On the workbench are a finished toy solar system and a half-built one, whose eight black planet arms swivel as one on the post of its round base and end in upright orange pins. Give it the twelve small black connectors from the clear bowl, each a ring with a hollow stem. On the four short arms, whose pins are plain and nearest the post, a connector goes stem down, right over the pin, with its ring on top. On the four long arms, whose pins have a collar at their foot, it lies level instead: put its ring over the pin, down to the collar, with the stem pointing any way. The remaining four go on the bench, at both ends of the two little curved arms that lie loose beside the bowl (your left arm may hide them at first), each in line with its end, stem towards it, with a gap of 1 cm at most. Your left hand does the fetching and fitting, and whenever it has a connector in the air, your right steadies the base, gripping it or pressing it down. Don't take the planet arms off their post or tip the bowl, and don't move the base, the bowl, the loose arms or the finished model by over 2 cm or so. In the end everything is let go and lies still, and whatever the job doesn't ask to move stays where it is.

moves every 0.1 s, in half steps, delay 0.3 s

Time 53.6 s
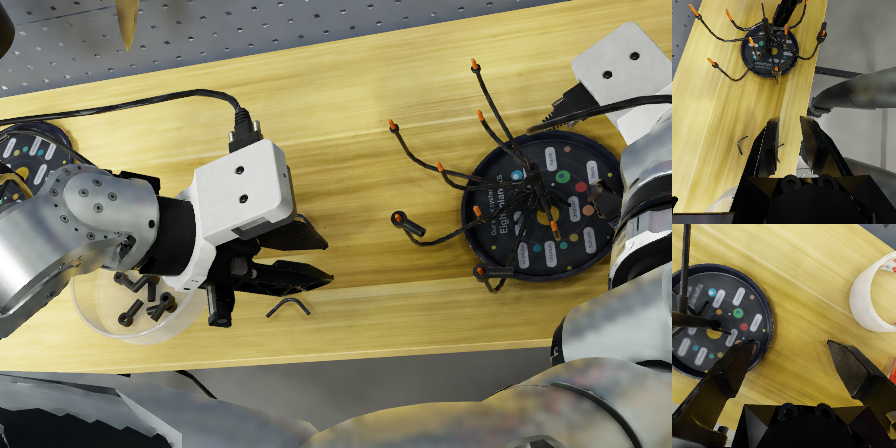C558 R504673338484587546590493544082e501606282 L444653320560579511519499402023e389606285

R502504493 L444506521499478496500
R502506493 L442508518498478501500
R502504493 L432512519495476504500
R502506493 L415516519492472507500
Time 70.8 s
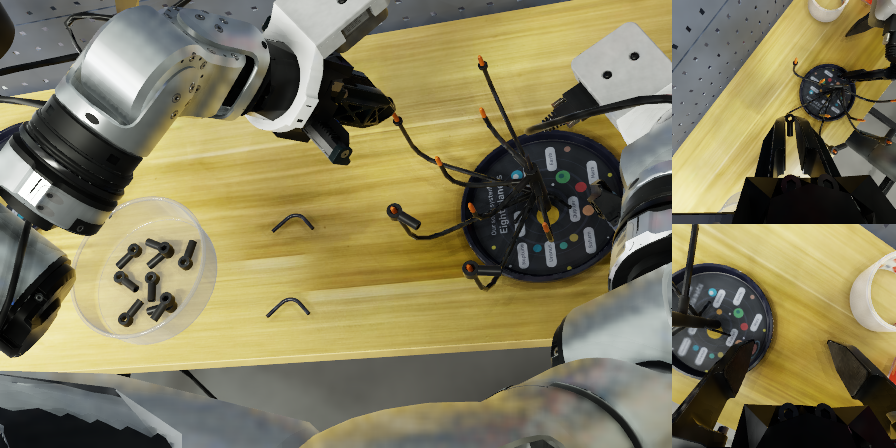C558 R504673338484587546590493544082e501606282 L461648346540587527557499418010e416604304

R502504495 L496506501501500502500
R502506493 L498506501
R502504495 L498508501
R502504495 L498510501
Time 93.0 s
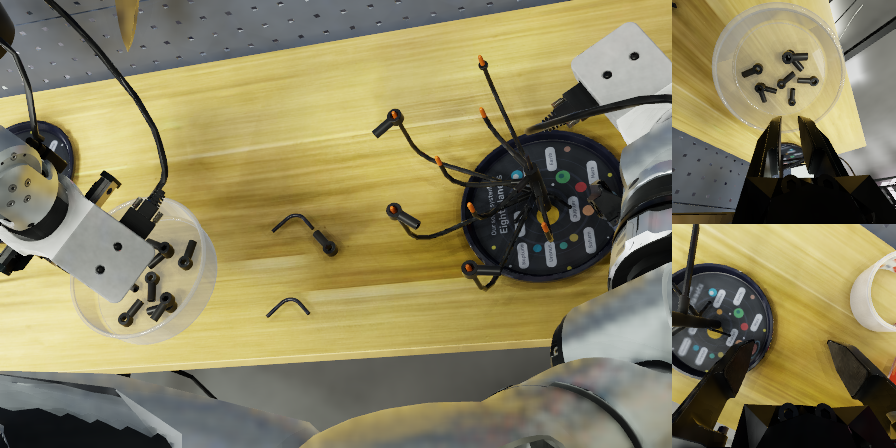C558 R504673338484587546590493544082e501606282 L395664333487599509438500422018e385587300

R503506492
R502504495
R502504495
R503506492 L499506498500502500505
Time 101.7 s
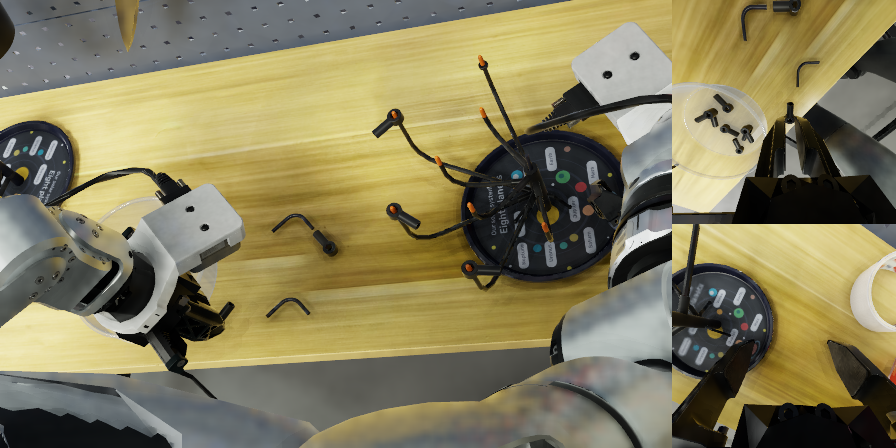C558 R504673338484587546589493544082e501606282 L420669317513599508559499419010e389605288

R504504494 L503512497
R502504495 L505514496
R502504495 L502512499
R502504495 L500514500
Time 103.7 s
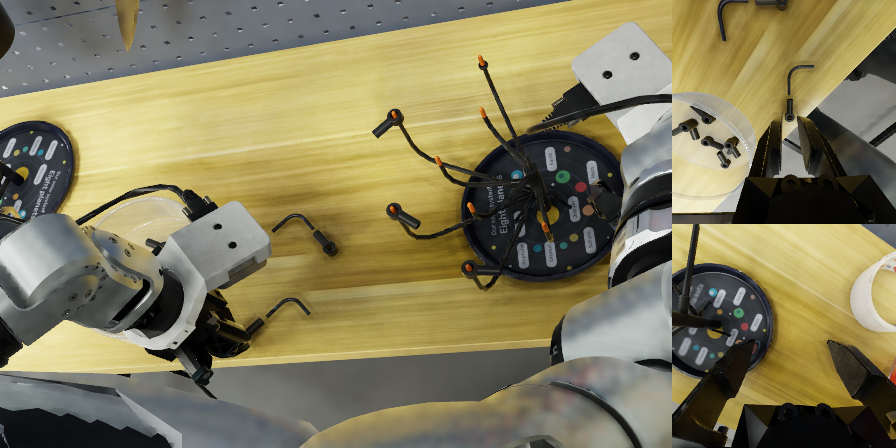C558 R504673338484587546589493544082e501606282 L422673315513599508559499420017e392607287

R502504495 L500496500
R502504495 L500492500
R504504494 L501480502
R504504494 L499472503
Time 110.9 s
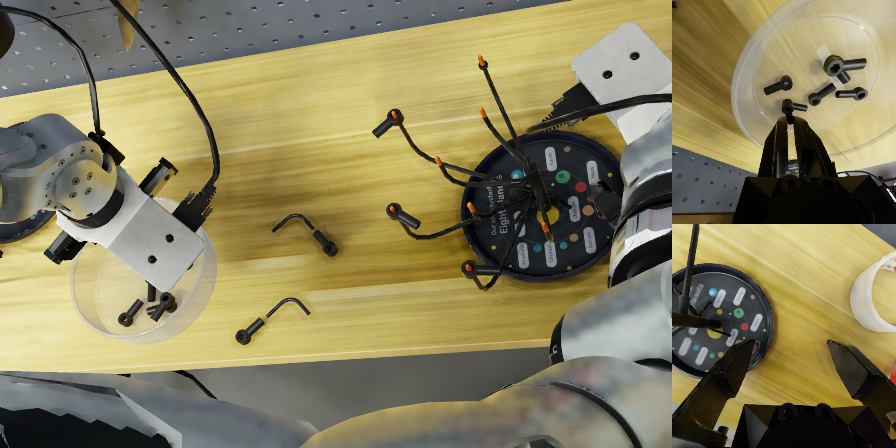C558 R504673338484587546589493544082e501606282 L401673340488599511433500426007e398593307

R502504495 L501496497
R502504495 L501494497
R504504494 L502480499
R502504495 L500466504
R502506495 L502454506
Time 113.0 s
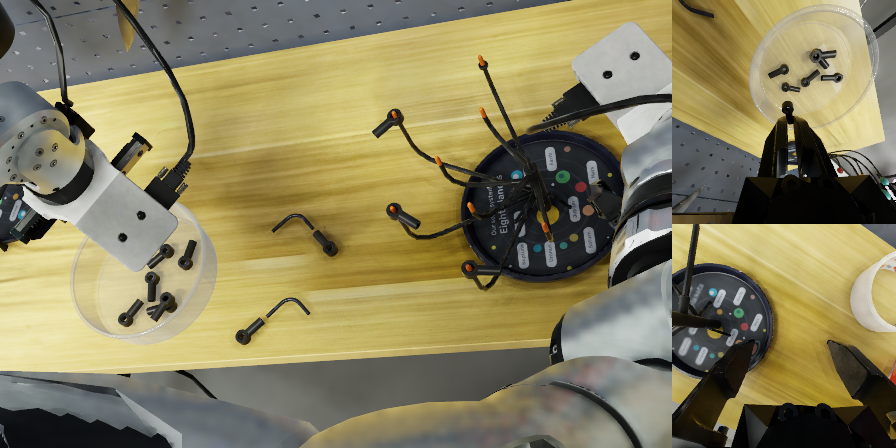C558 R504673338484587546589493544082e501606282 L400663339488599511433500426007e391585307

R502504495 L546492480500514500500
R502504495 L562490472500520500500
R503506492 L554492473500518500500
R504504494 L555500471498518501500
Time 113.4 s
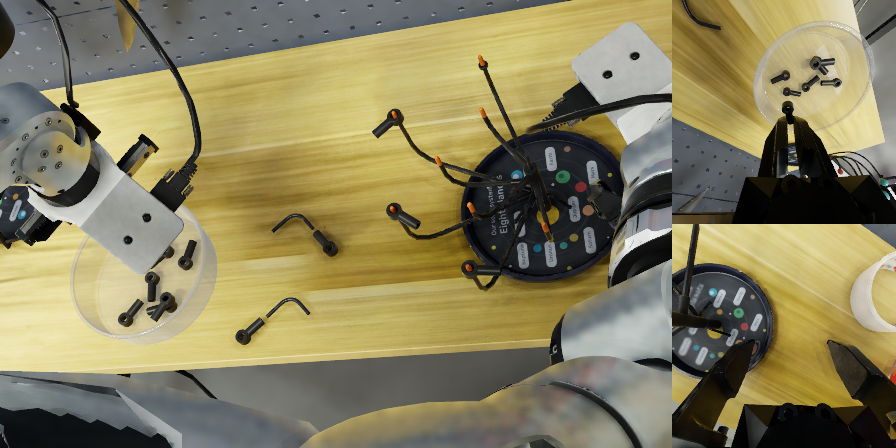C558 R504673338484587546590493544082e501606282 L404662338489599511431500428007e391585307

R502504495 L565504469498520501500
R504506494 L576504465498522501500
R502504495 L551502476500516500500
R502504495 L547508478500516500500
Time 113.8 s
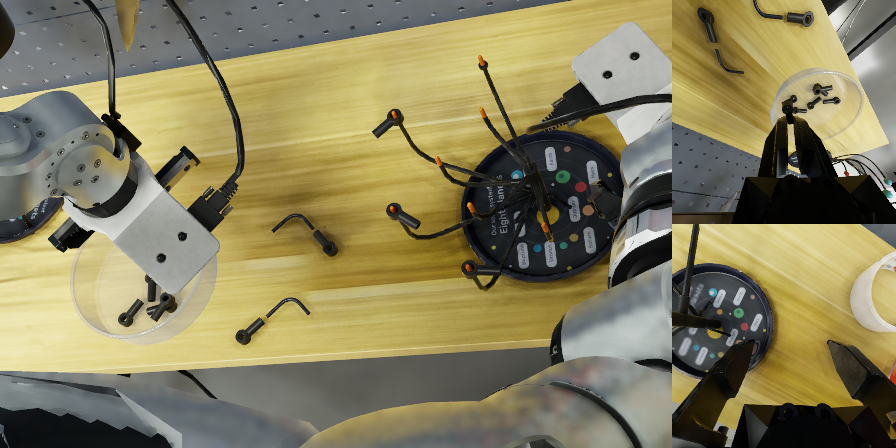C558 R504673338484587546590493544082e501606282 L415661333491599511423500436006e393585308

R502504495 L549514477500516500500
R502504495 L557518474500518500500
R502504495 L542514480500514500500
R502504495 L524510484500508500500
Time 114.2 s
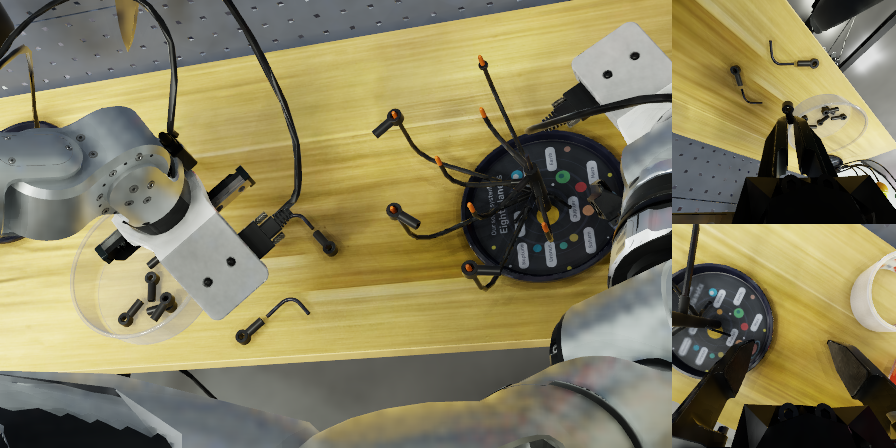C558 R504673338484587546590493544082e501606282 L425662328492599511418500443006e397587309

R502504495 L517512489501506502500
R504504494 L519514488501508502500
R504504494 L519516488500508500500
R502504495 L514514491500506500500
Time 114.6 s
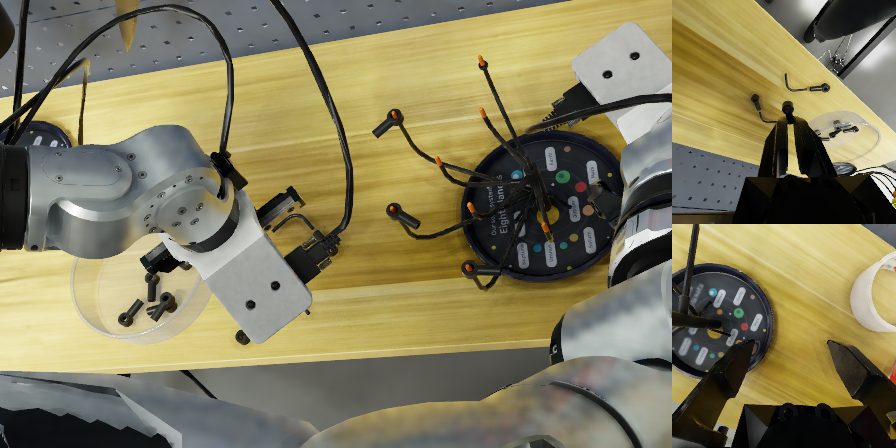C558 R504673338484587546590493544082e501606282 L431664326493599512415500448006e401590310

R502504495 L514514491500506500500
R504504494 L515512490500506500500
R502504495 L512510491
R502504495 L508510493
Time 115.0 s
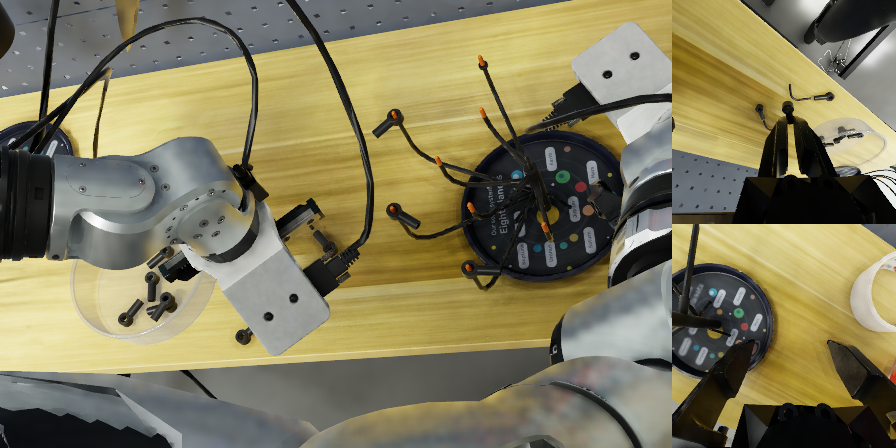C558 R504673338484587546590493544082e501606282 L434666325493599512413500450006e403592310

R504506494 L507514495500504500500
R502504495 L507512495
R502504495 L505508496
R502504495 L504504494
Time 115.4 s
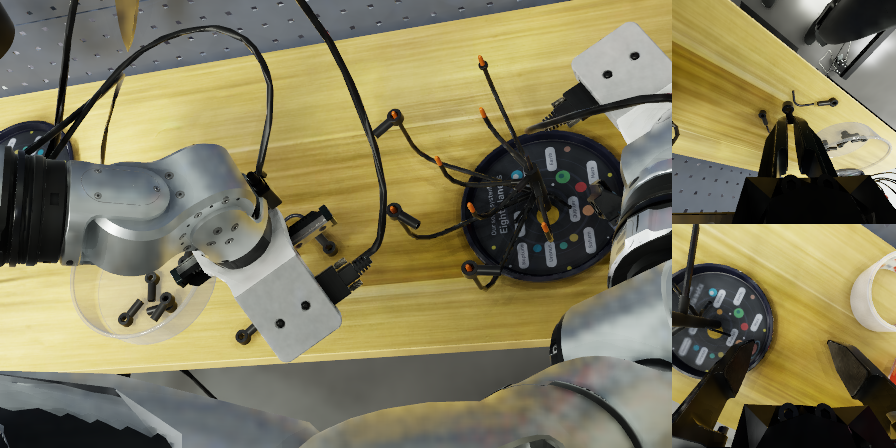C558 R504673338484587546590493544082e501606282 L435667324493599512413500451006e405593310

R504504494 L503504492
R502504495 L503504492
R502504495 L504502494
R504504494 L504502494
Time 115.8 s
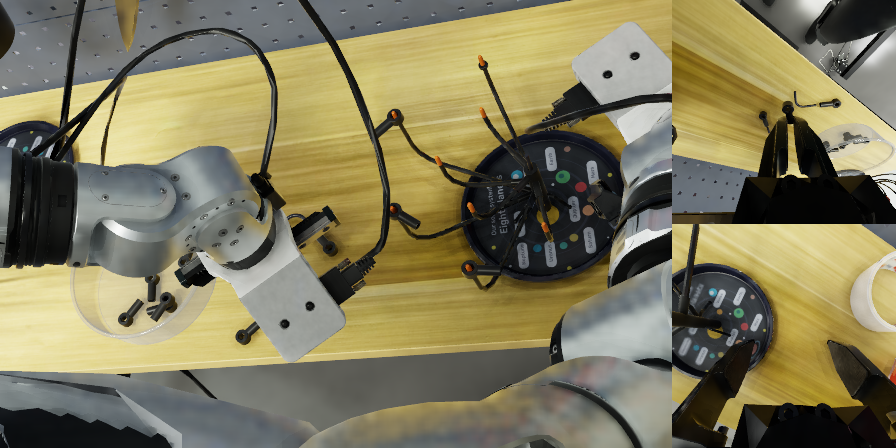C558 R504673338484587546590493544082e501606282 L435668324493599512413500451006e405593310

R502504495 L503502497
R502504495
R504504494
R502504495
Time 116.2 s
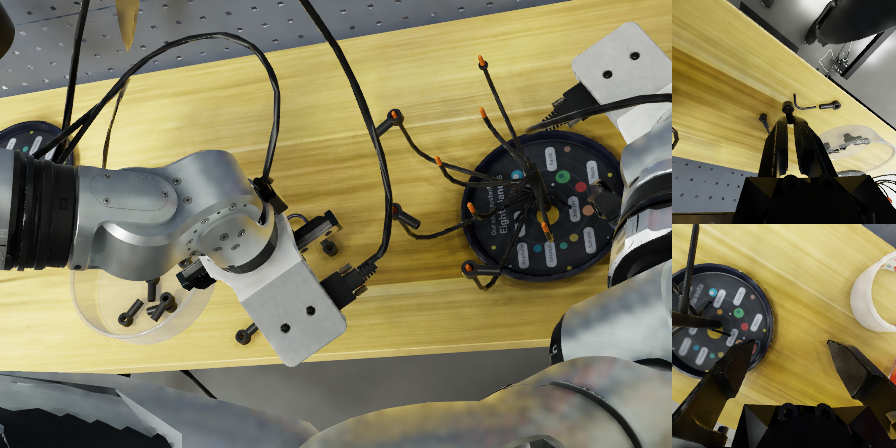C558 R504673338484587546590493544082e501606282 L435668324493599512412500452006e405594310

R502504495
R504504494 L500502496
R502504495 L503502490
R502504495 L506506481
R502504495 L507508478500498500500
R502504495 L506506483
R502504495 L504508488
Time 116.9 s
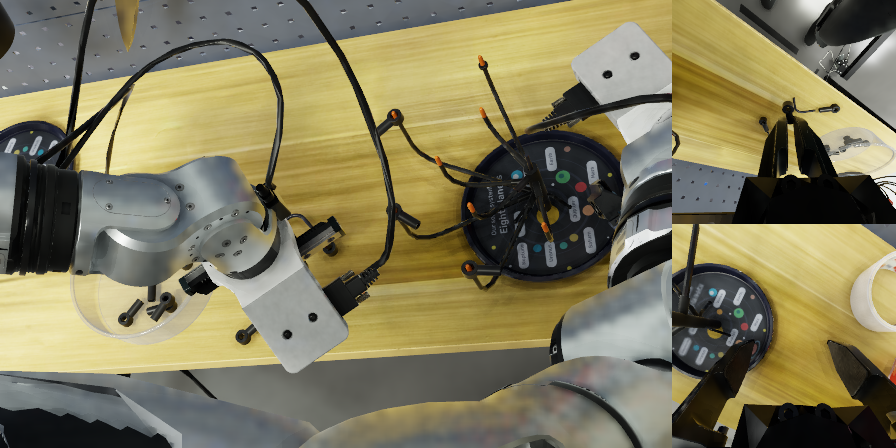C558 R504673338484587546590493544082e501606282 L436669322494599512412500453006e406594309

R502504495 L504508488
R502504495 L503510486500498500500
R502504495 L502508493
R504504494 L500510496
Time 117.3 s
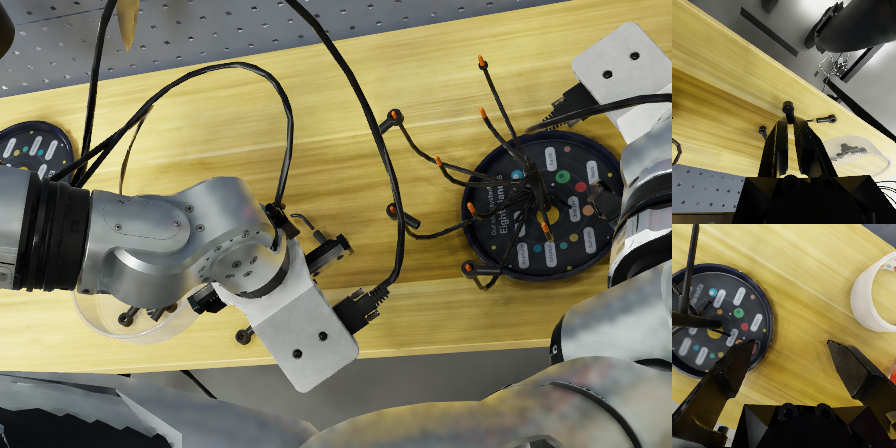C558 R504673338484587546590493544082e501606282 L437671319494599511412500452006e406596308

R502506495 L499512498
R502504495 L498510501
R504504494 L498508501
R502504495 L500504500
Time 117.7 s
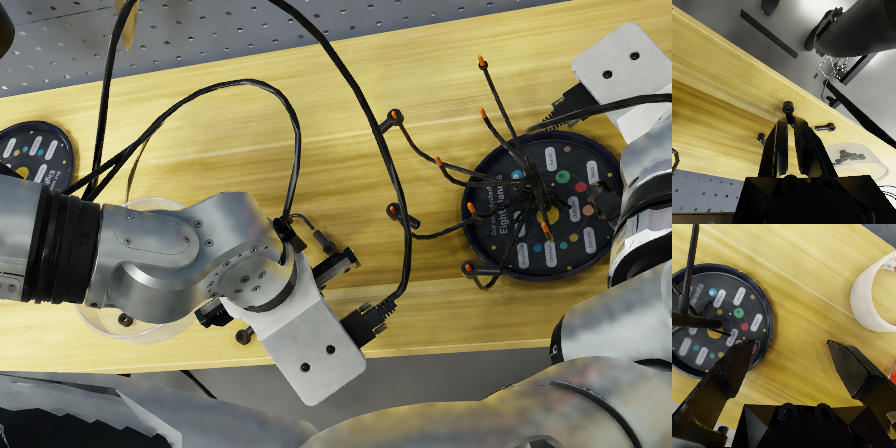C558 R504673338484587546590493544082e501606282 L437672318494599511413500451006e407597308

R502504495
R502504495
R502504495
R504504494
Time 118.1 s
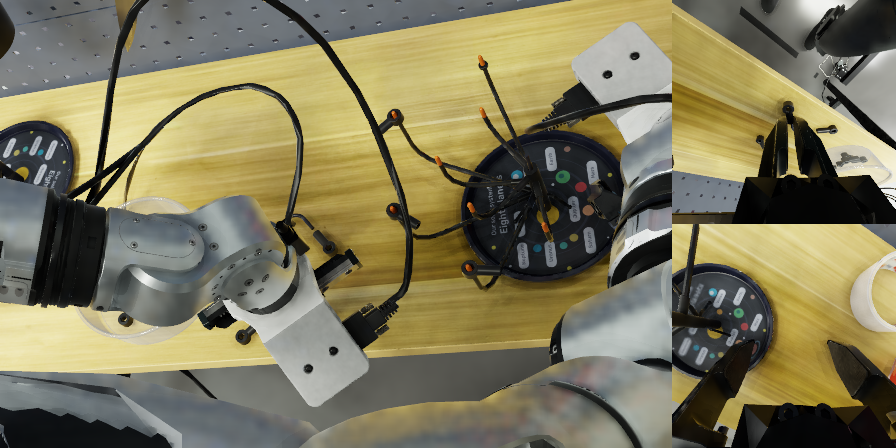C558 R504673338484587546590493544082e501606282 L437673318494599512413500451006e407598307

R504504494
R502504495
R502504495
R502504495 L499500498500500500508
R502506493 L499500498500500500508
R502504495 L500500500500500500506
R502504495
R504504494
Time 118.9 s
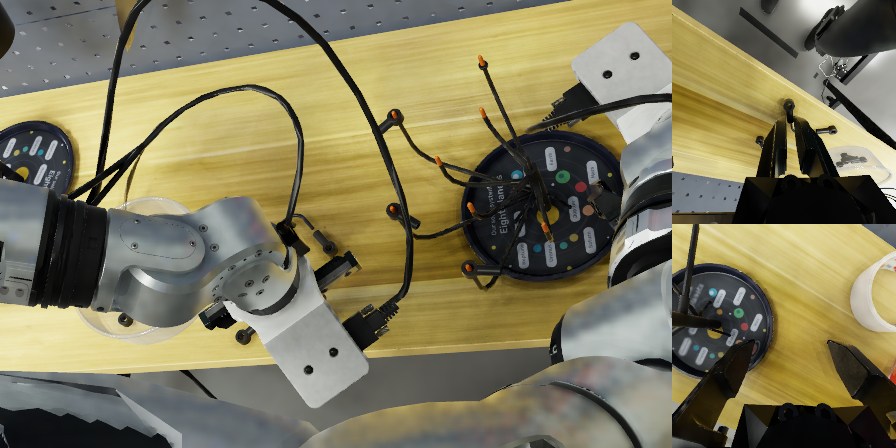C558 R504673338484587546590493544082e501606282 L437673318493599512413500451013e407598307

R502504495
R502504495 L500496500
R504504494 L500492500
R504504494 L498480501
R502504495 L496470506
R502504495 L490464508503510503500
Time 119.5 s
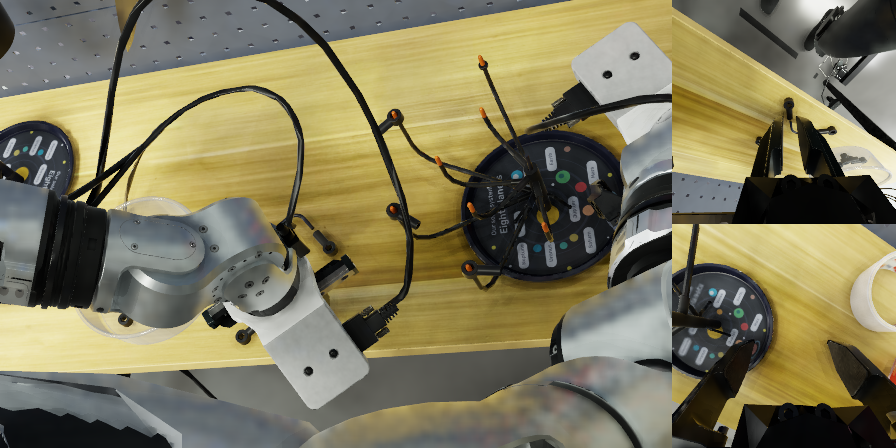C558 R504673338484587546590493544082e501606282 L437673317494599511413500451014e407598307

R502504495 L483462513506516504500
R502504495 L471466520510528505500
R502504495 L460472519511536507500
R504504494 L457478521513544506500
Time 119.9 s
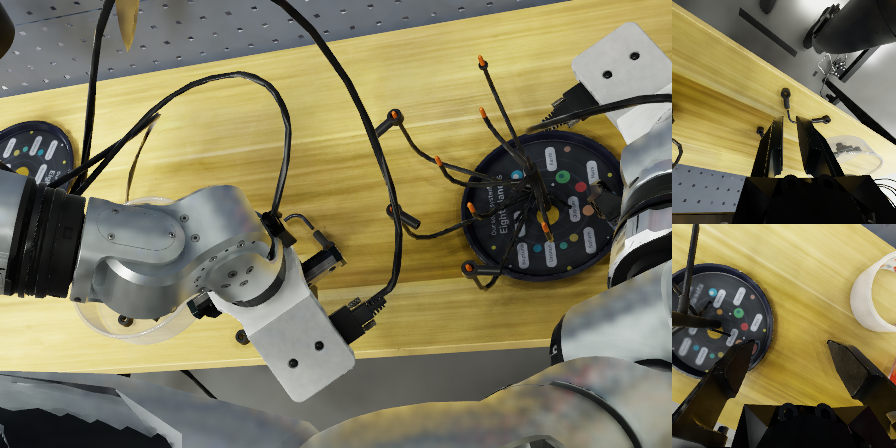C558 R504673338484587546590493544082e501606282 L435667319493599514411500455014e404594309

R502504495 L455480521515546505500
R502504495 L453484522517546504500
R502504495 L452486525517546504500
R504504494 L454492524517548504500
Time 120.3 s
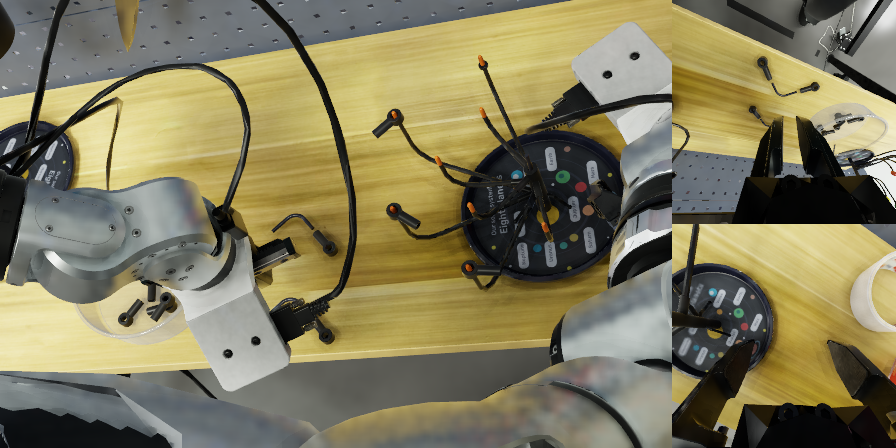C558 R504673338484587546590493544082e501606282 L427663324493597524403499476014e398587310

R502504495 L452496525517548504500
R502504495 L467500515511532502500
R502504495 L468500517511528500500
R502504495 L468502518511526500500
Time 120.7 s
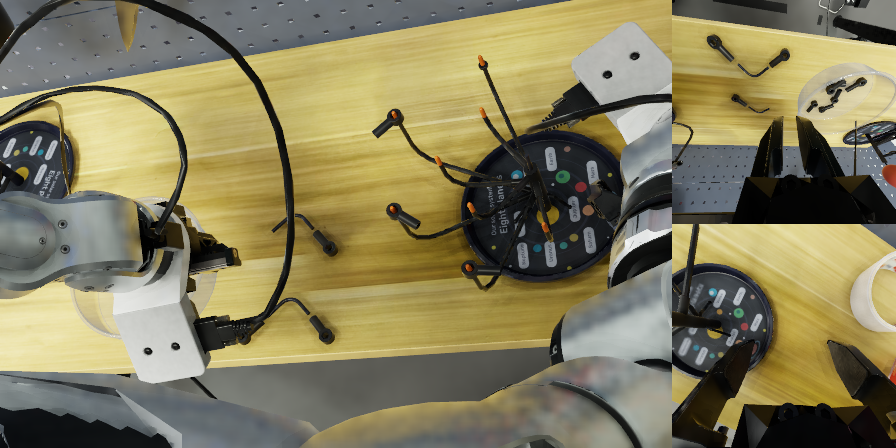C558 R504673338484587546590493544082e501606282 L419661328500594535400499503014e393582309

R502504495 L463502521511526502500
R502504495 L477502513507516502500
R502504495 L478502510504514500500
R502504495 L478504509504512500500
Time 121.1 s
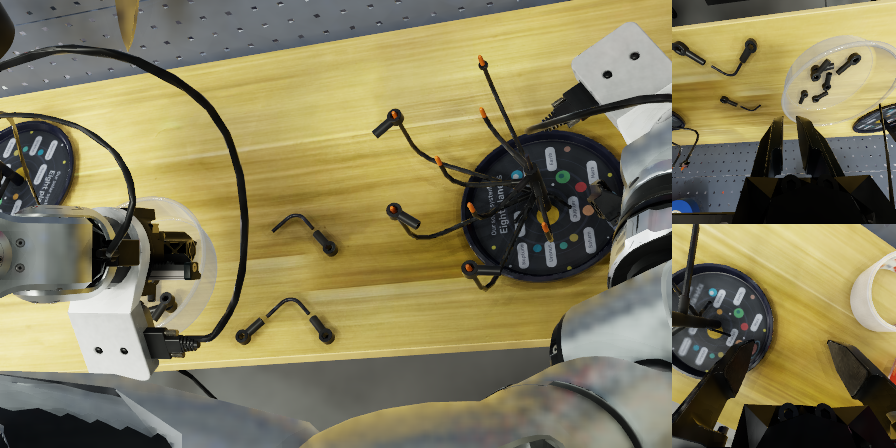C558 R504673338484587546590493544081e501606282 L414661331507591541402499519014e390580307

R504504494 L474506510506514500500
R502504495 L474506510506512500500
R502504495 L481504507504508500500
R502504495 L483506506503506501500
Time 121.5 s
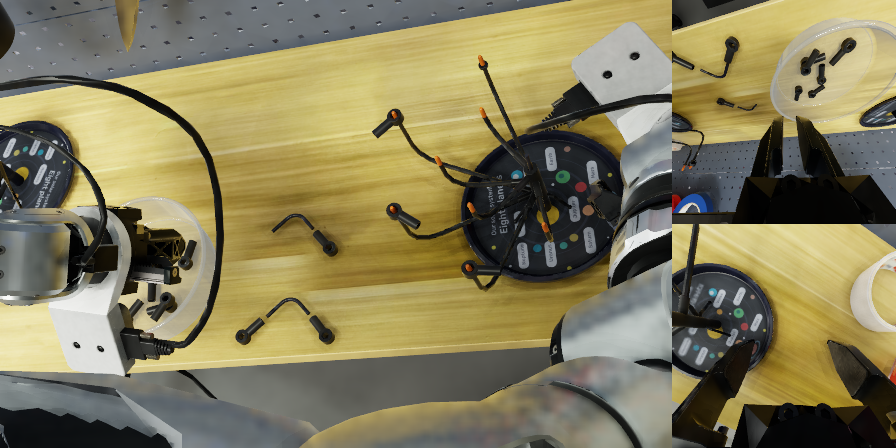C558 R504673338484587546590493544081e501606282 L412661333512590542404499528014e388579306

R502504495 L483510506502506499500
R502504495 L484510504
R502504495 L489508504
R502504495 L493504503
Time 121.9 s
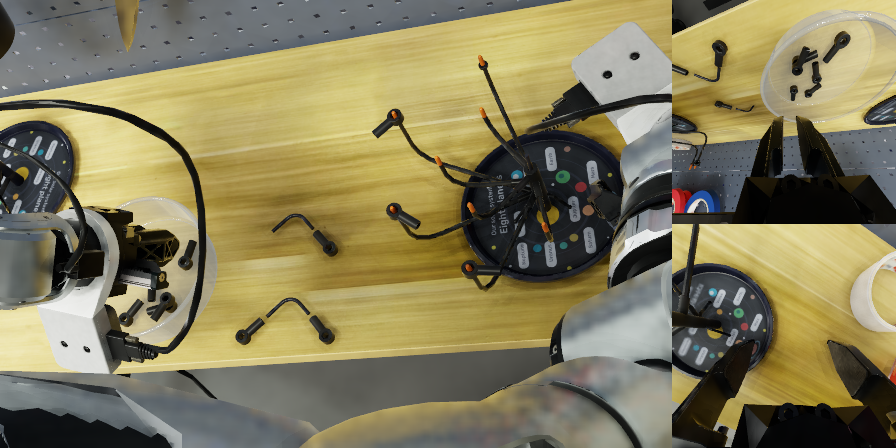C558 R504673338484587546590493544081e501606282 L410662333516589543406501533014e388580306

R502504495 L492502501
R502504495 L492502501
R504504494 L490502502
R503506492 L492502501
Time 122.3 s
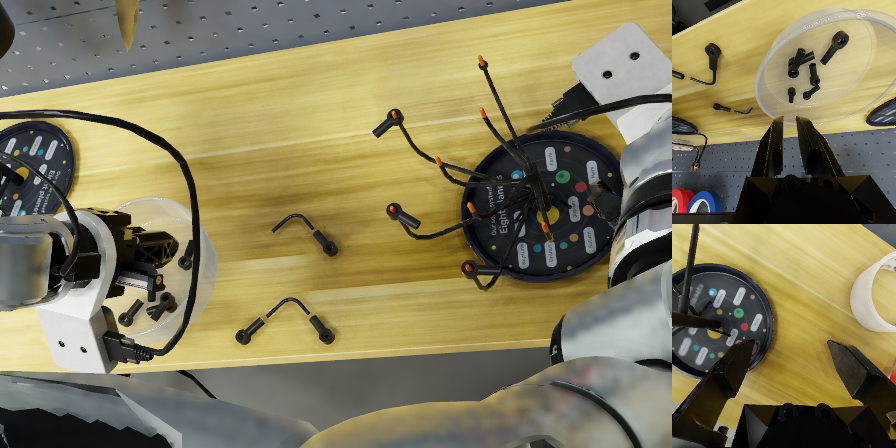C558 R504673338484587546590493544081e501606282 L410663334517589543406501534014e388581305

R502504495 L496500500
R502504495
R504504494
R502504495
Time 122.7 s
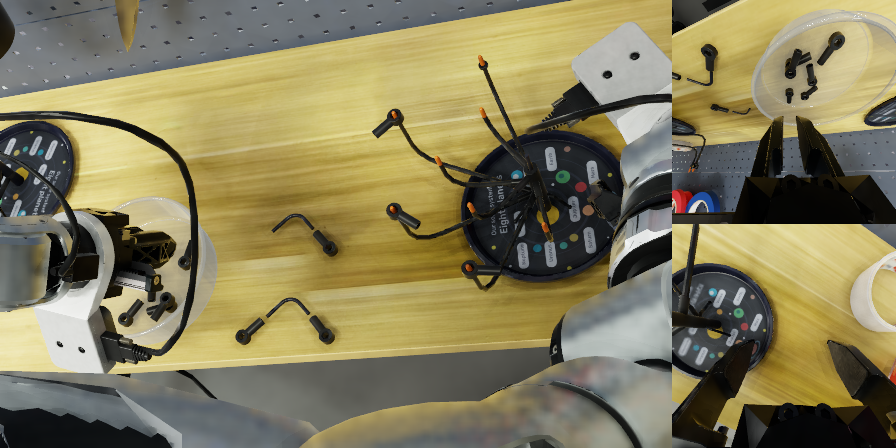C558 R504673338484587546590493544081e501606282 L409663334516589543406500534014e388581305

R502504495
R504504494 L498506501500498500507
R502504495 L500512500500498500507
R502504495 L500526500
R502504495 L505534502501498497500
R504504494 L504532505
R502504495 L503524507
R502504495 L503510507
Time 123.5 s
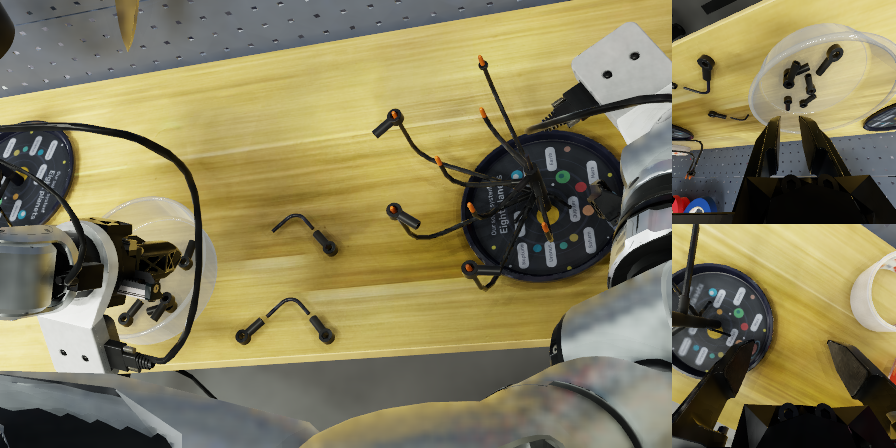C558 R504673338484587546590493544081e501606282 L409668333515589542406500534020e389584305

R504504494 L502504506
R502504495 L501500504
R502504495
R504506494 L504504500
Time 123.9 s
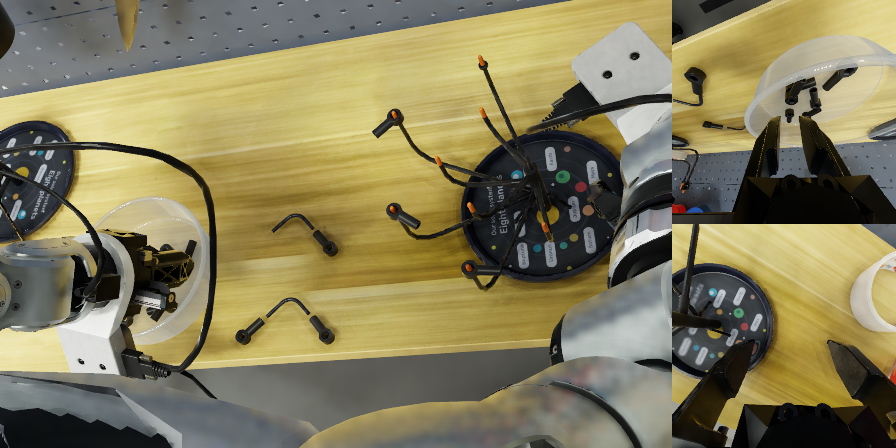C558 R504673338484587546590493544081e501606282 L409671333516589543406500533020e390587305

R502504495 L503506501
R502504495 L501510502
R502504495 L501512502
R504504494 L503510503
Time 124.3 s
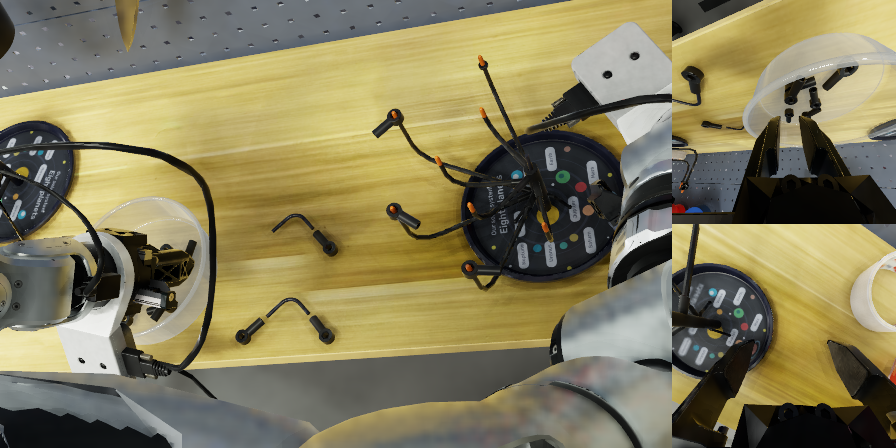C558 R504673338484587546589493544081e501606282 L409671333515589543406500533020e391588305

R502504495 L503506503
R502504493
R502504495
R502504495
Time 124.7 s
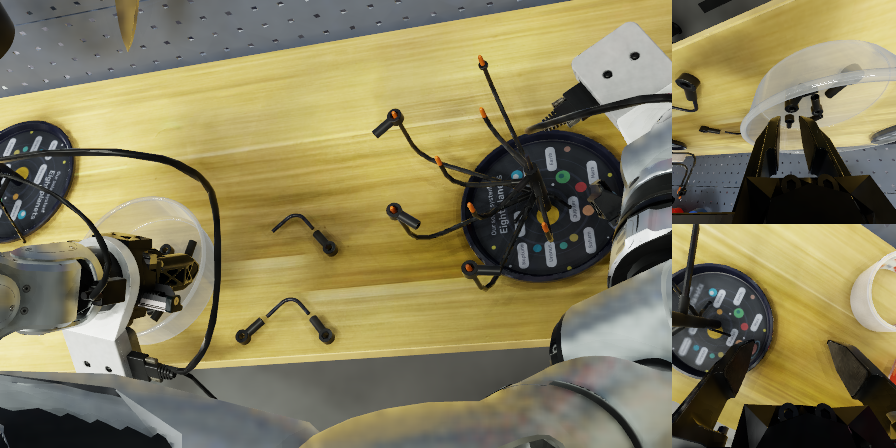C558 R504673338484587546590493544081e501606282 L409673334516589544406501533020e391589305

R504506494
R502504495 L502500499500498500486
R502504495 L500500500500498500486
R502504495 L500500500500498500494
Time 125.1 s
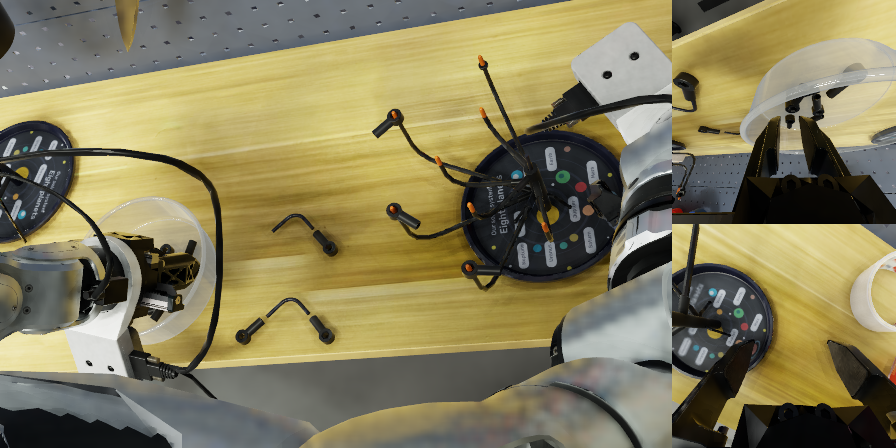C558 R504673338484587546590493544081e501606282 L409673334516589544405501533020e392590305

R504504494
R502504495
R502504495
R502504495 L500496500
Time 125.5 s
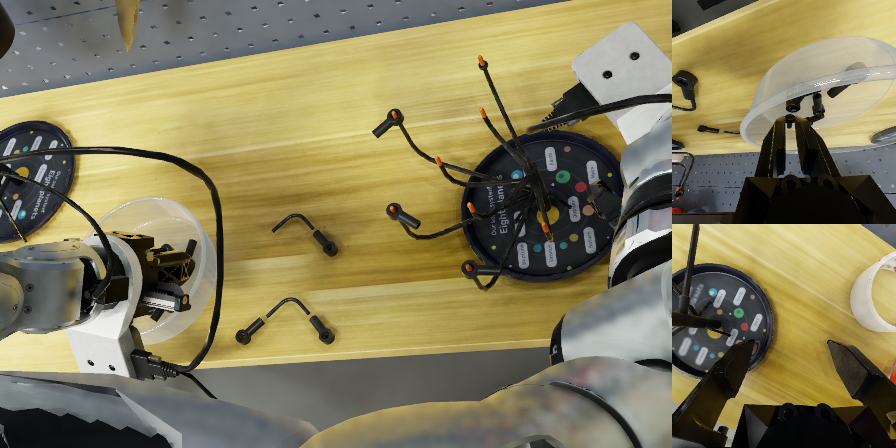C558 R504673338484587546590493544081e501606282 L409673334515589544405501532010e391589305

R504504494 L500492500
R502504495 L500478500
R502504495 L498466501
R502504495 L499458498
R502504495 L503456492
R502504495 L503464492
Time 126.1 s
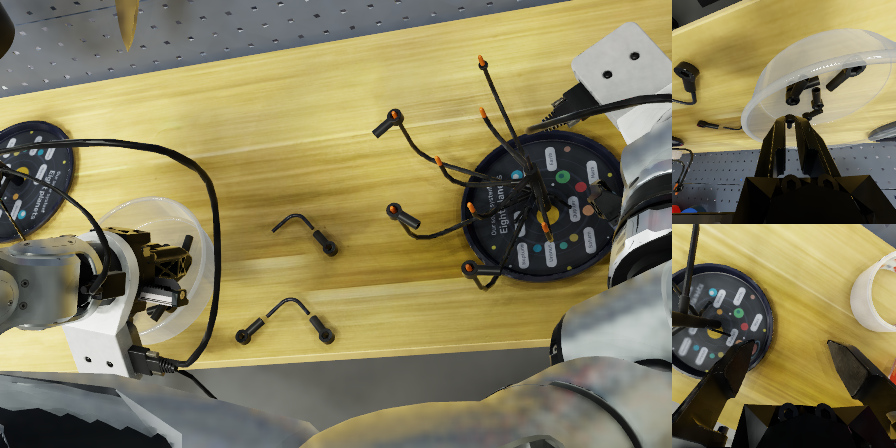C558 R504673338484587546590493544081e501606282 L409670335515588545405500530010e390587305

R504504494 L503476490
R502504495 L502490493
R502504495 L500496496
R502504495
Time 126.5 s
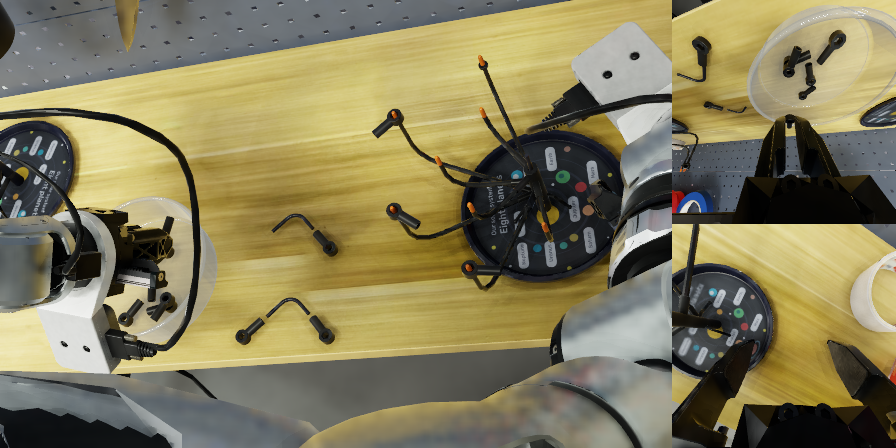C558 R504673338484587546590493544081e501606282 L409663334515588544405501530010e388581305

R502504495
R502504495
R502504495
R504504494
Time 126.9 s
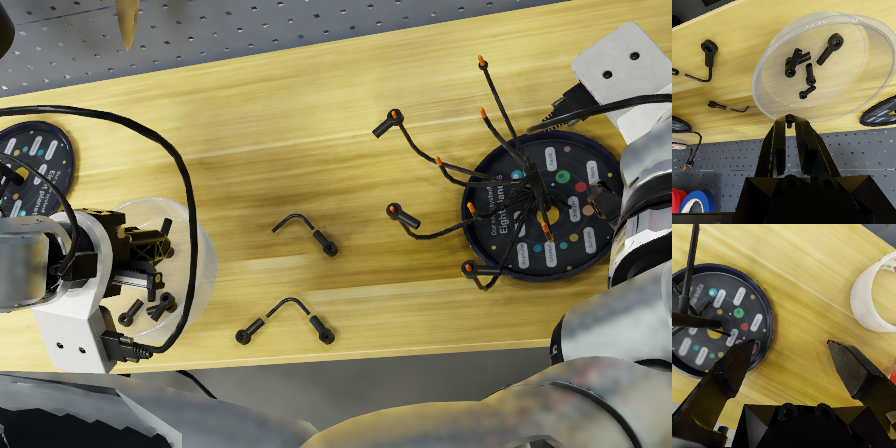C558 R504673338484587546590493544081e501606282 L409663334515589544405501531010e387580305

R502504495
R502504495 L503496501498496501500
R502504495 L507494502498492501500
R504504494 L519490504496480500500
R502504495 L529488504495470498500
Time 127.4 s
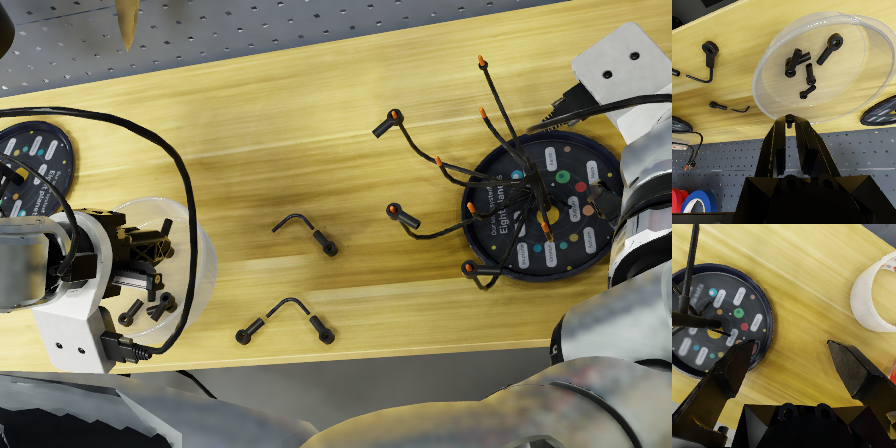C558 R504673338484587546590493544081e501606282 L409662334515589544405500531010e388580305

R502504495 L543482505492462497500
R502504495 L547480506492456497500
R502504495 L550478507490454497500
R502504495 L549478505488452496500
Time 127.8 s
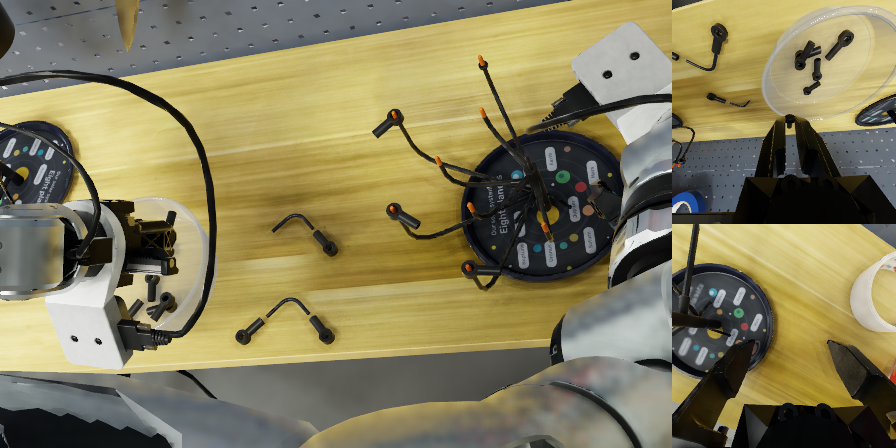C558 R504673338484587546590493544081e501606282 L413660334508590543402500517010e389580307

R502504495 L550476507487452494500
R504504494 L550478507486452492500
R502504495 L550478509486452490500
R502504495 L548476509486452490500
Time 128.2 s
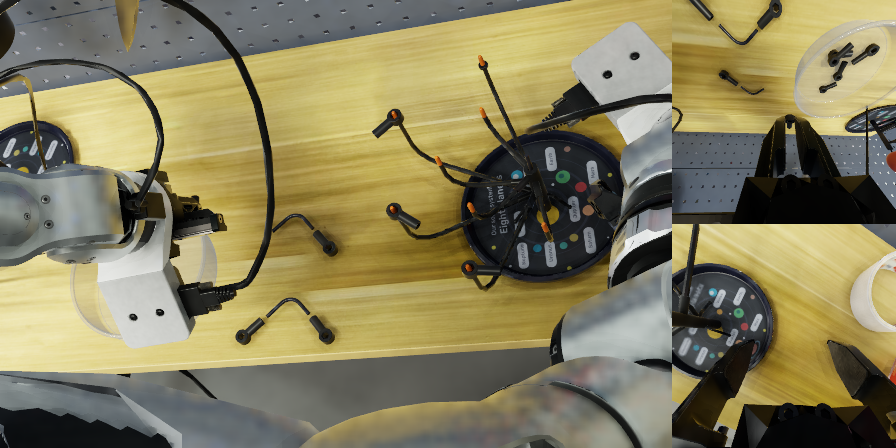C558 R504673338484587546590493544081e501606282 L420657335496593538400500490010e394580310

R502504495 L549476511483452489500
R502504495 L549476511482454487500
R504504494 L549476511484454485500
R502504495 L549476511483454483500
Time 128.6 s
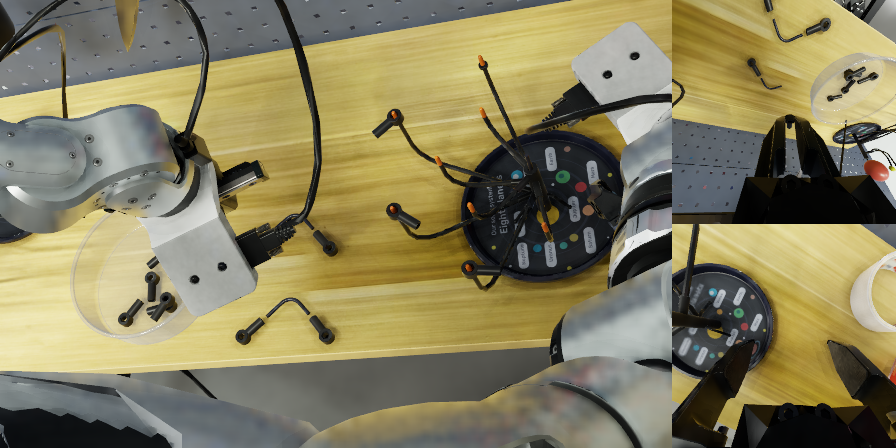C558 R504673338484587546590493544081e501606282 L428654336491596527407501464010e399581312

R502504495 L551476511484456480500
R504504494 L551476511484456480500
R502504495 L552476512485456478500
R502504495 L552478512484456476500
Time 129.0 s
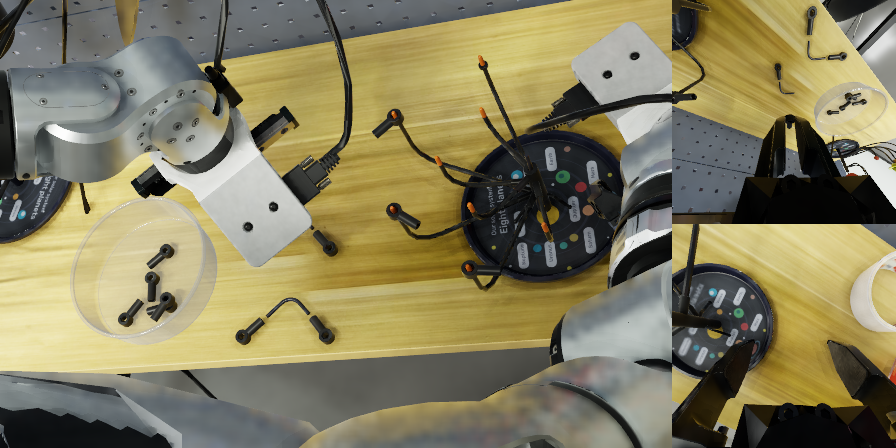C558 R504673338484587546590493544081e501606282 L435652336492599513419501442010e404582314

R504506494 L551478511486458473500
R502504495 L550480509485460472500
R503504492 L550480509485460472500
R502504495 L552480508486460469500
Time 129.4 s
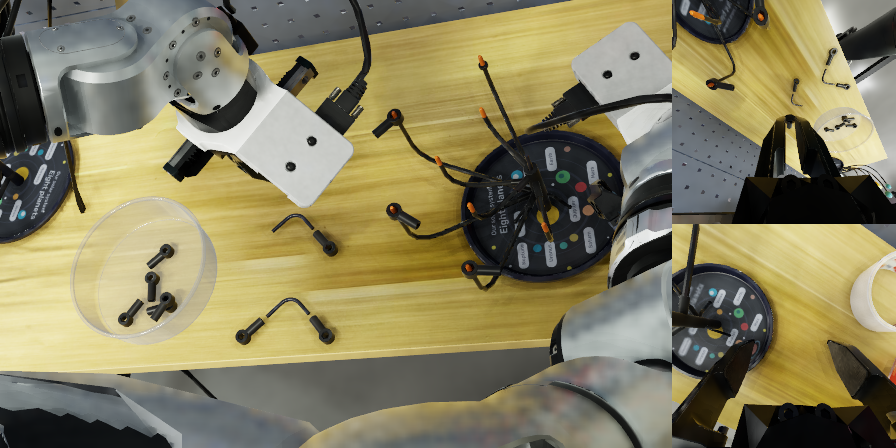C558 R504673338484587546590493544081e501606282 L442649338501600503436503423010e408584315

R502504495 L550478509488460468500
R504506494 L551478511489460466500
R502506495 L551478511491462465500
R502504495 L551478511491462465500
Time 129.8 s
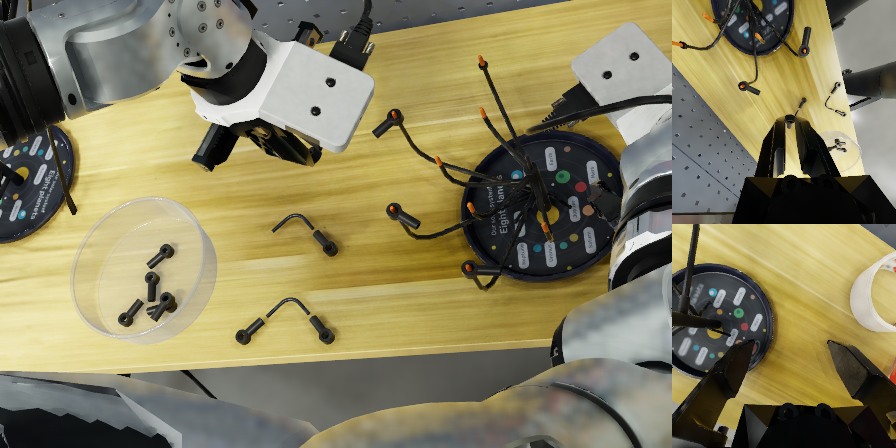C558 R504673338484587546590493544081e501606282 L449647338515599497456504410010e409586314

R504504494 L551478511495464464500
R502504495 L552478512496464461500e495528487
R502504495 L551476511498464460500
R502504495 L551470517500464460500
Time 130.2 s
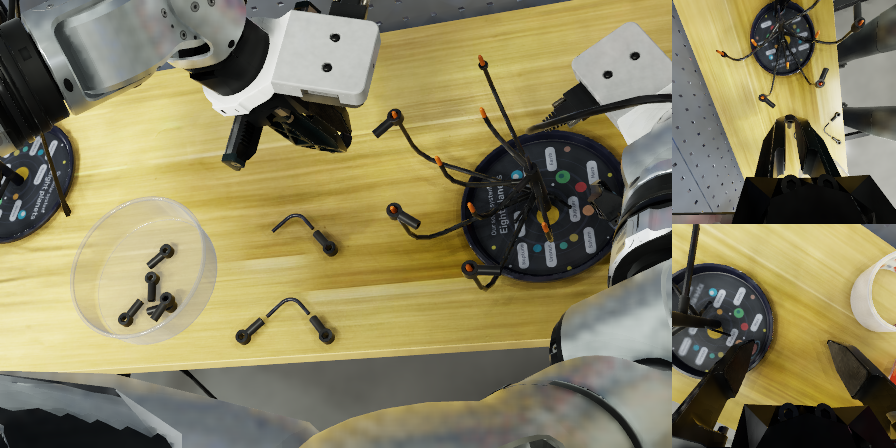C558 R504673338484587546589493544081e501606282 L454646339531595496475504403010e409588313

R502504495 L551470515502466461500
R502504495 L550472513502468461500
R504504494 L547472512504468460500
R502504495 L548470514505468457500
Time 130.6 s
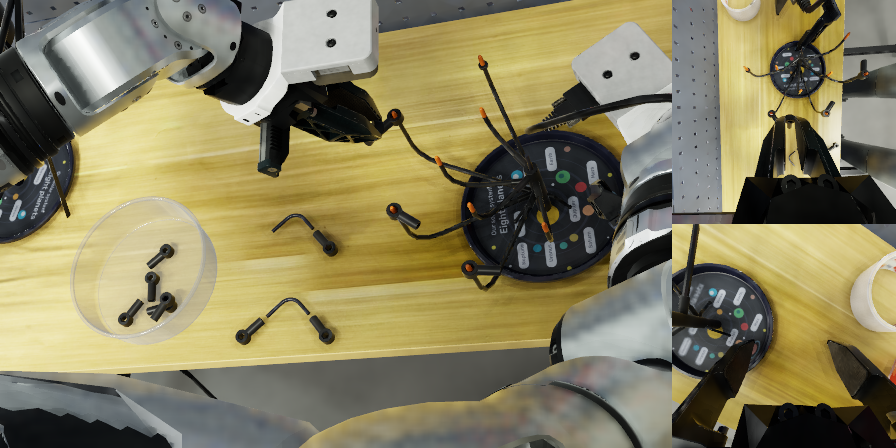C558 R504673338484587546590493544081e501606282 L461645340551586504500505400010e407594310

R502504495 L546470515507468457500
R502504495 L546468515510468458500
R502504495 L546466515514470458500
R504504494 L542466514513472461500
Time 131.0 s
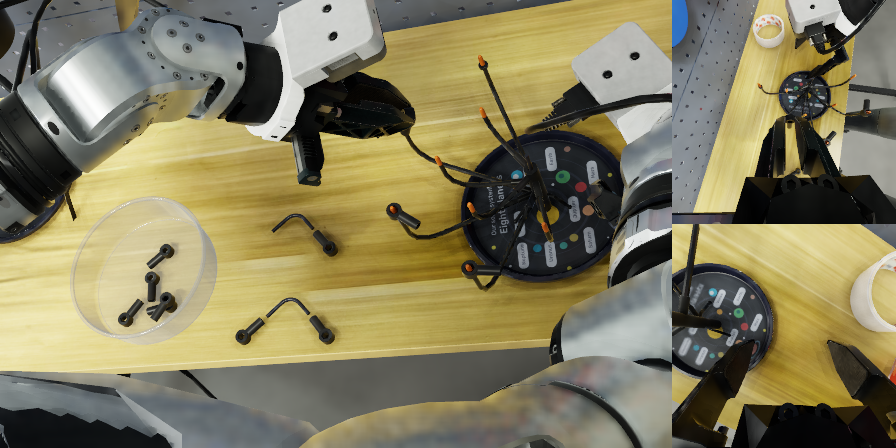C558 R504673338484587546590493544081e501606282 L467644341565574517521504402010e406600305

R502504495 L531468514510480470500
R502504495 L527472513509482473500
R502504495 L528476511510484475500
R502504495 L524480508509486477500
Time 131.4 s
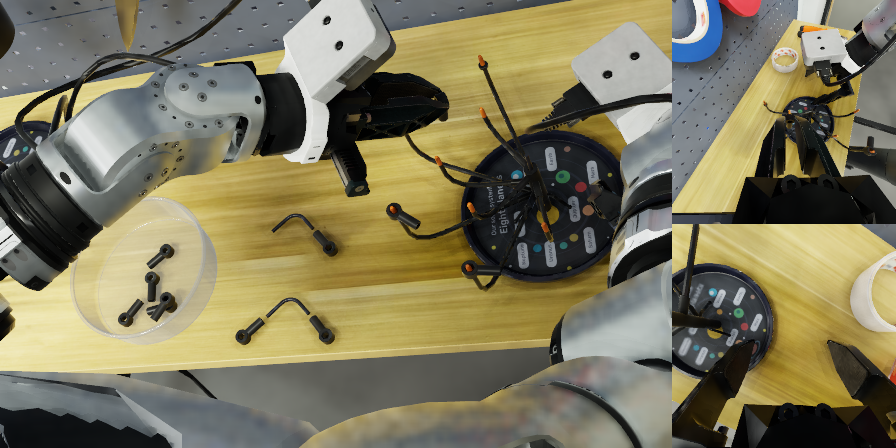C558 R504673338484587546590493544081e501606282 L473643342573560532537504407010e406606300

R504504494 L515486511507490485500
R504504494 L512492508506492487500
R502504495 L510496505503496490500
R502504495 L508498503501500491500
